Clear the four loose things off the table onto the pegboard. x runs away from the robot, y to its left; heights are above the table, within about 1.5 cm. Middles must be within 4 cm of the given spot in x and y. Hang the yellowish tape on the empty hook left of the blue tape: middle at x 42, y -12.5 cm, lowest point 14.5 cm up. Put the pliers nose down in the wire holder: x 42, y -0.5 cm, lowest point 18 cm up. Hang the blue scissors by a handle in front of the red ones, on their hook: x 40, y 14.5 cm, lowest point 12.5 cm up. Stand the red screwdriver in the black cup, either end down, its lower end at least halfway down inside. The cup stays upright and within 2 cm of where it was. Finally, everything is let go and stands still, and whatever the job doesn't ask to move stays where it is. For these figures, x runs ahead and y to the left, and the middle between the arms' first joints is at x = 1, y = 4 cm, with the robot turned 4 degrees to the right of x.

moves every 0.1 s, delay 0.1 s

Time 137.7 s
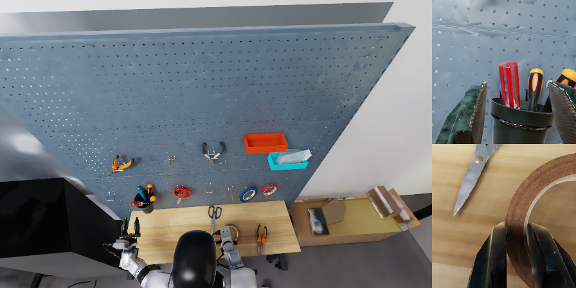C549 R506772319482573566597502525018e530729251 L404711322498454589600495500045e443730260

R498462503527501504490
R499461501527501504490
R500458500527502503490
R501456500527502502490
R502453499527501502490
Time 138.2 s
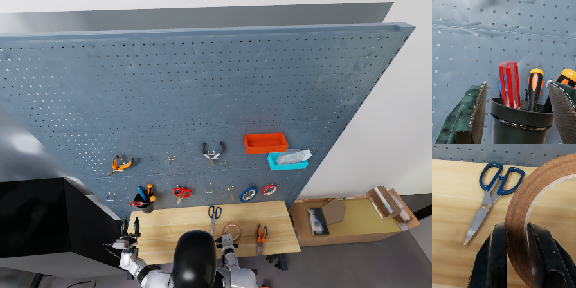C549 R506760319481547586597498523018e531725240 L404711322498454589600495500045e443730260

R503452498527501501490
R502448503526501502490
R502445507525501503490
R501442520522499505490
R500441531519497507490
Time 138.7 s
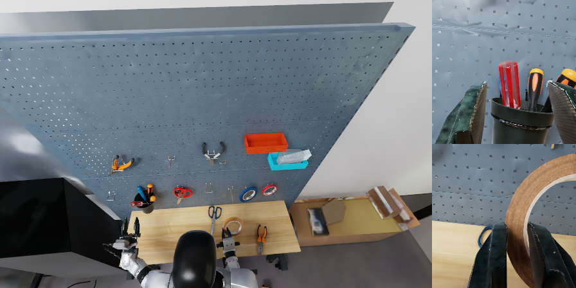C549 R507740321480512597598493521018e532723237 L404711322498454589600495500045e443730260

R500452536513496509490
R500466535506496510490
R502482521502498507490
R503493508500499504490
R503498500
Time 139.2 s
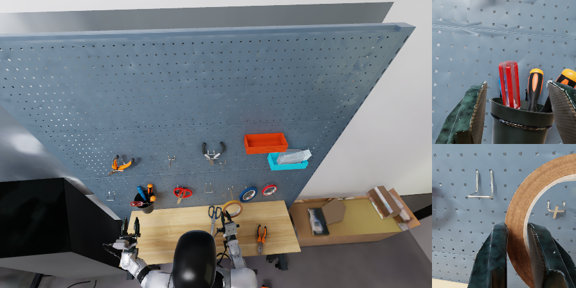C549 R506724334474494596596499526018e533727248 L404711322498454589600495500045e443730260

R502497499
R502497499
R502496499
R502496500
R502497500
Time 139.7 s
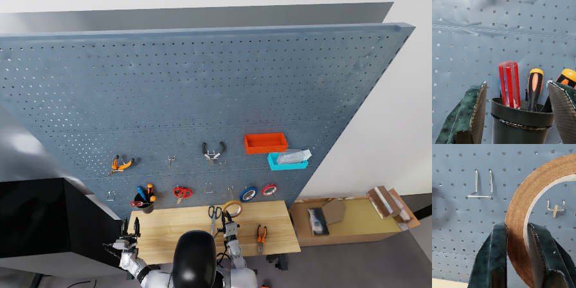C549 R506724334474494596596500526018e533727248 L404711322498454589600495500045e443730260

hold
hold
hold
hold
R498504509501500500490
R495508519503500501490
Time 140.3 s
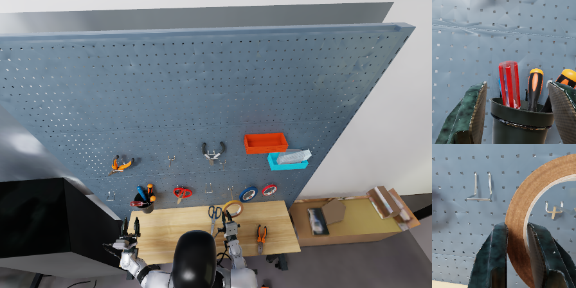C549 R506723334474494596597500526018e533728249 L404711322498454589600495500045e443730260

R494513526504501501490
R494515527504501500490
R493515526504500500490
R492515526505500499490
R493515526506500500490
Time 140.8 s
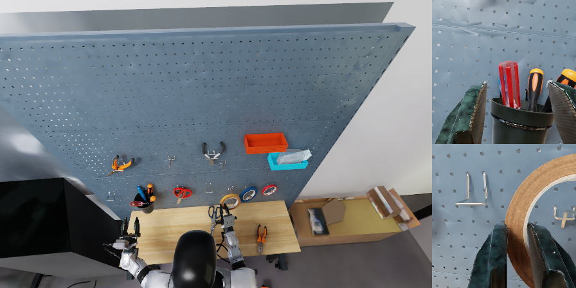C549 R503727347475486596597501525018e529730261 L404711322498454589600495500045e443730260

R494515526505500499490
R497511516503500499490
R499510514502500499490
R499508515
R498507517503499500490
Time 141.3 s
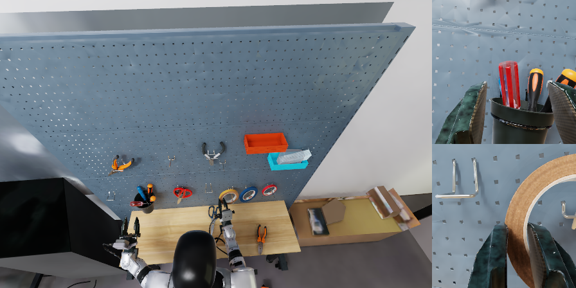C549 R502732355476481595597500525018e526730271 L404711322498454589600495500045e443730260

R499506510
R503506507
R505505505
R505504506
R505504505
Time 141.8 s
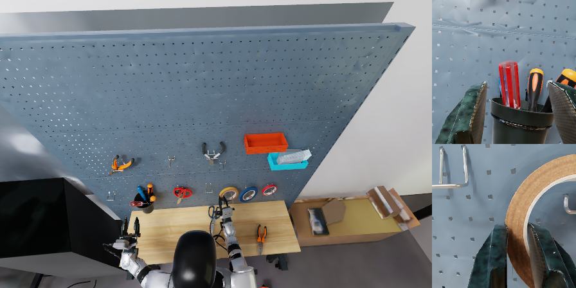C549 R503735359475479595597500525018e525728278 L404711322498454589600495500045e443730260

R505503506
R505503506
R504502505
R502501503
R501499502
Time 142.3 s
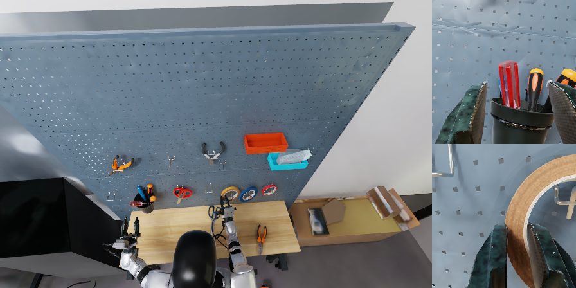C549 R506737361476479595597500525018e525726282 L404711322498454589600495500045e443730260

R500498502
R499498502
R499498502
R499498502
R499498501
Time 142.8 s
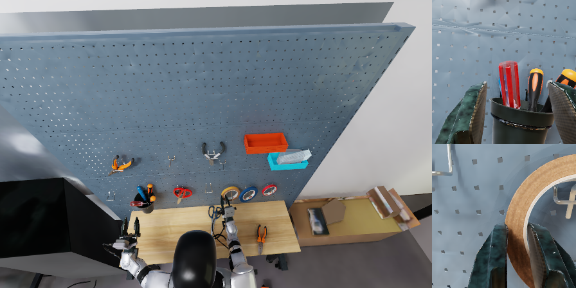C549 R506737361475479595597500525018e525726283 L404711322498454589600495500045e443730260

hold
hold
hold
R500499500500500500523
R500499500500500500522
R499500500500500500518
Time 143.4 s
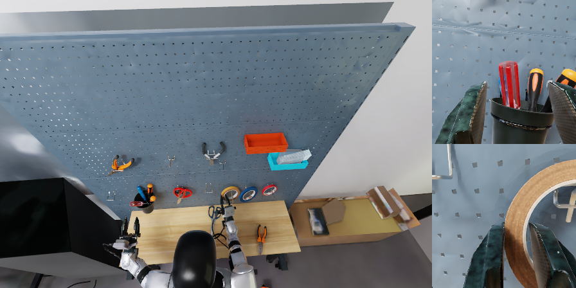C549 R506736361475478594597500525029e525726283 L404711322498454589600495500045e443730260

R500503500
R500503500
hold
hold
R504504490499500500500
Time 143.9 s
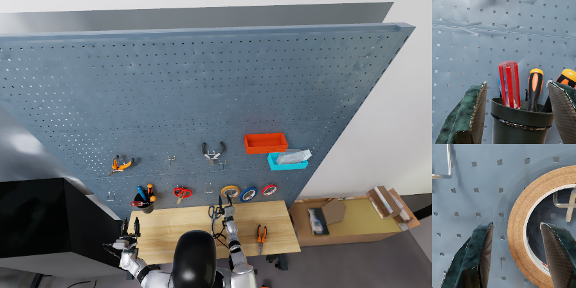C549 R506736361475479595597500525039e525726282 L404711322498454589600495500045e443730260

R510508479497501500500
R519512476493502500500
R522513480491503501500
R526516483490504502500
R517511489493503502500
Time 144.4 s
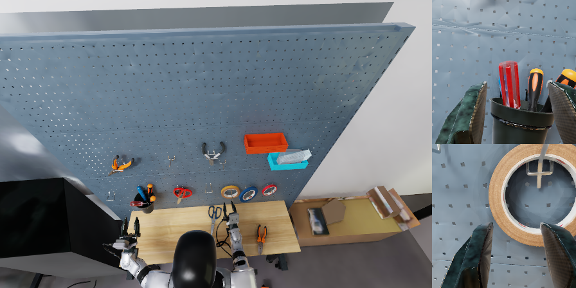C549 R513743352479488597598502521039e529729271 L404711322498454589600495500045e443730260

R519512489492503501505
R525517487489504501505
R532522483487505502500
R523515488491504502500
R524515487490504502506
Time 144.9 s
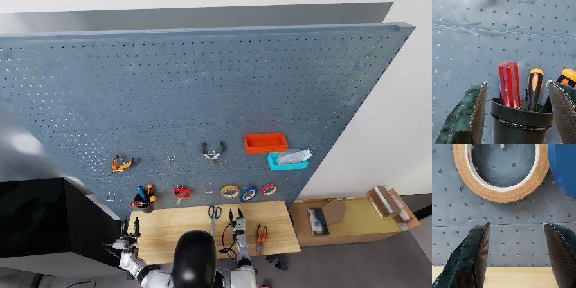C549 R522750347484503599598506516044e533729263 L404711322498454589600495500045e443730260

R528519484488504501506
R534522481486505501500
R524515487490504502500
R524515486489504502505
R528517482487504502505
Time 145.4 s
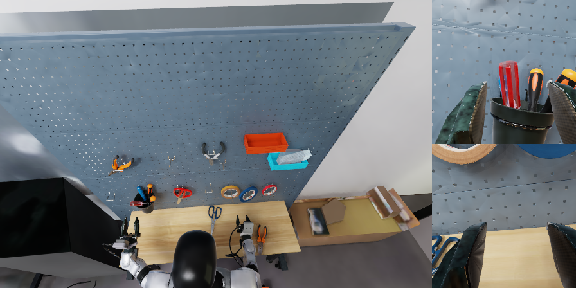C549 R532757341488519597599510510050e538728257 L404711322498454589600495500045e443730260

R533520478485504501500
R533519477482504502506
R534519476479505502506
R530517477477505502500
R526515479477506501500
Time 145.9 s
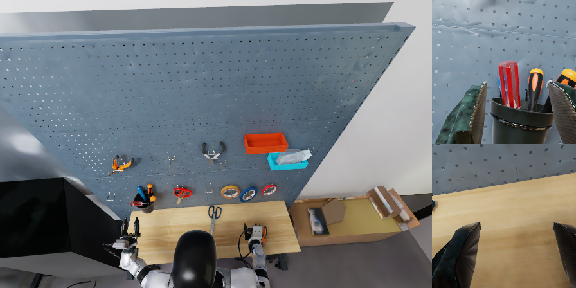C549 R544766332492544589599513503059e544725253 L404711322498454589600495500045e443730260

R523513481476506501500
R521511482476506501500
R519510483476506501500
R518508484476507501500
R517507484476507500500
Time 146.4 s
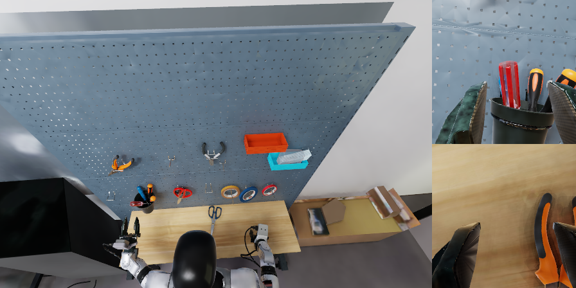C549 R552771326496572569599513492059e551721254 L404711322498454589600495500045e443730260

R516507484477507500500
R512505487484505500500
R513505487485505500500
R513504487485505500500
R513503489484505500500
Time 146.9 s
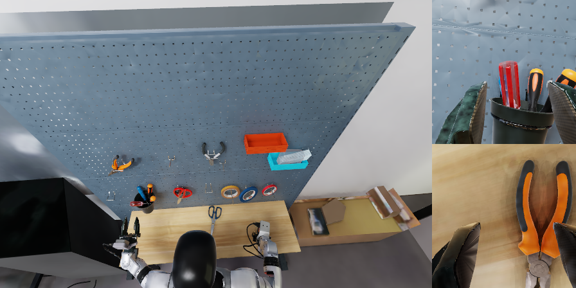C549 R555773323500588547598509484059e554719262 L404711322498454589600495500045e443730260

R513504488483506500500
R513504487482506499500
R512504487483506499500
R510503489489505500500
R508502491494503500500
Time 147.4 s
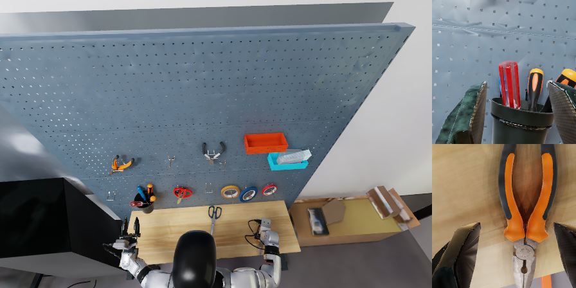C549 R558775321502597526597504477059e554718271 L404711322498454589600495500045e443730260

R506500494
R506499497
R505499498
R505498498
R504499499
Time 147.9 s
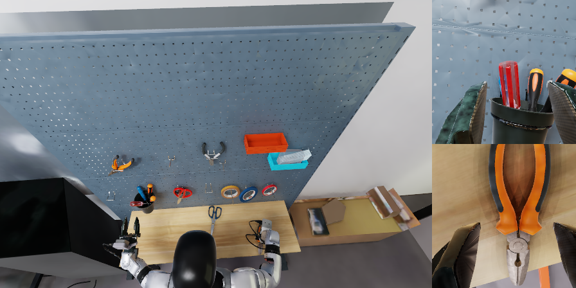C549 R559775319503597523597503476059e554718272 L404711322498454589600495500045e443730260

R502499499
hold
hold
hold
hold
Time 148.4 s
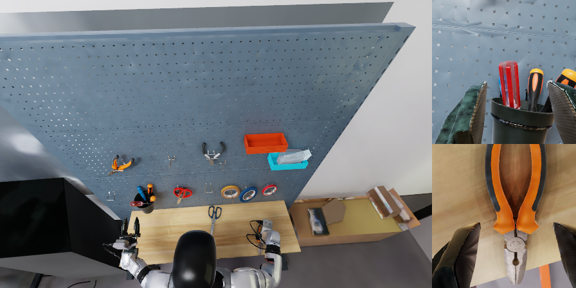C549 R559775319503597522597503475059e554718271 L404711322498454589600495500045e443730260

hold
R501504501503500499500
R501508502506500499500
R501510504508499498500
R501511505507498497500
R501511505506499497500
R502512503505499498500
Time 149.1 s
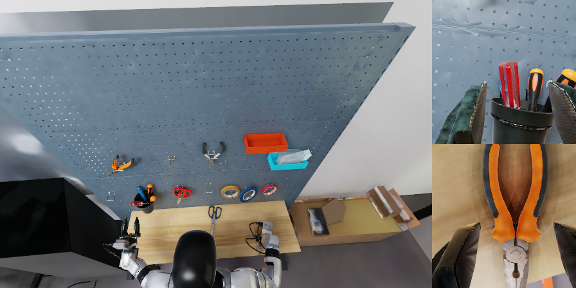C549 R560778320504595530597504475059e554719268 L404711322498454589600495500045e443730260

R502509500
R502508500
R501509500
R501509500
R501509501
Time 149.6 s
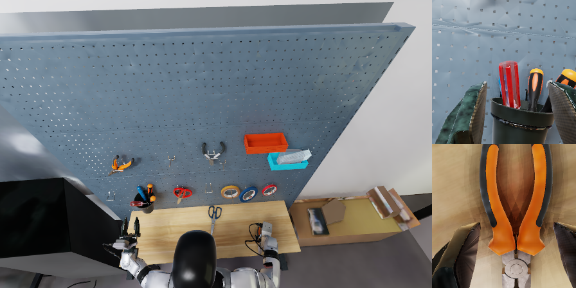C549 R560782320505594534597504475059e553719268 L404711322498454589600495500045e443730260

R500510500
R500510500
R500506500500499498460
R500503500500499498460
R500502500500499499460
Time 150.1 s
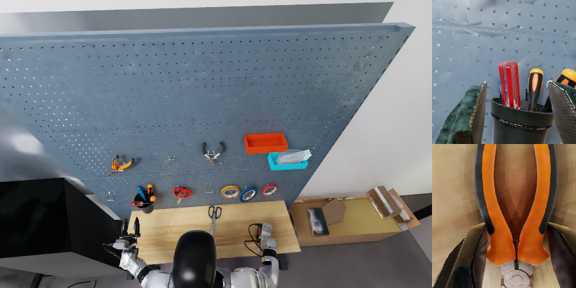C549 R560785321505594534597504475044e552720269 L404711322498454589600495500045e443730260

R500502500500499499460
R500502500500499499460
R500502499500499499460
hold
hold
